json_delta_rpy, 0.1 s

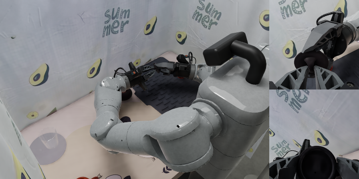R 457 -178 158, 69 71 14, 49 -31 -82, 57. L 461 -156 155, -8 -99 -7, -87 11 -48, 8. Camera -182 495 928, 55 -45 -70, -65 -76 -1

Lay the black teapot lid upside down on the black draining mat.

{"right": {"grip": 0.63}, "left": {"grip": 0.04}}
